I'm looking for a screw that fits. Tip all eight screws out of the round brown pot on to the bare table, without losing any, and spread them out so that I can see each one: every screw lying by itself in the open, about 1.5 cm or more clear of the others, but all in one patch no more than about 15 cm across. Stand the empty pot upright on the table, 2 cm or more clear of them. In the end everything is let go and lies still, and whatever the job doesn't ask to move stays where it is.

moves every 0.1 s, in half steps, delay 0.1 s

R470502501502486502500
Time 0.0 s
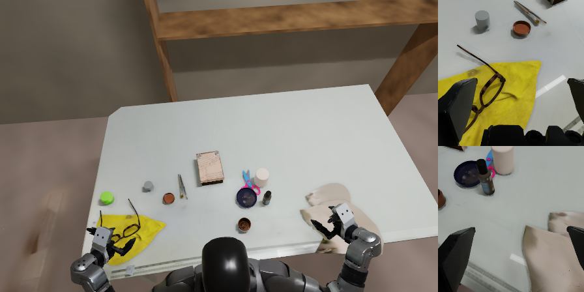C556 R583727331455559568584503554081e582720267 L415732315536558573591496458082e426724254

R438504500504472504500
R442504500504474502500
R436508498504472502500e499496492
R428510499504468504500e499494494
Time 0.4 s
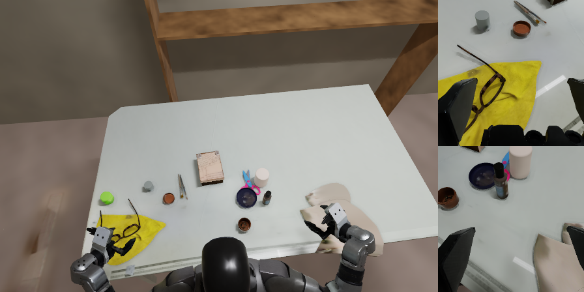C556 R576728331448557564579503562081e582721267 L415732315536558573591496458082e426724254

R436508499504472504500
R434510501505470507500
R430518499504468504500
R440516498504472504500
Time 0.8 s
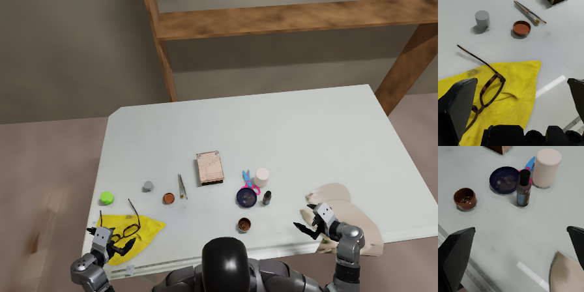C556 R565730331436555555566503575081e582721267 L415732315536558573591496458082e426724254

R436522496502472504500
R430526497503470506500e501502506
R438524498504472504500e501498506
R436526498503472506500
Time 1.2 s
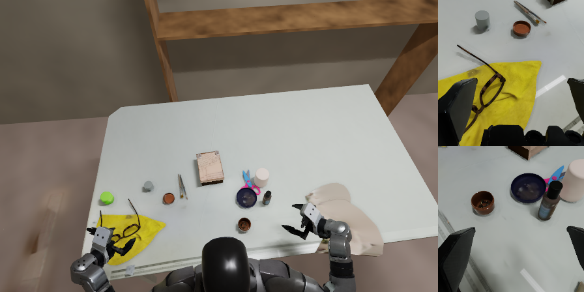C556 R554734331427552544553502585081e582723269 L415732315536558573591496458082e426724254

R432530499503470506500
R436530498504472504500
R436536496502470504500
R438538496502472504500
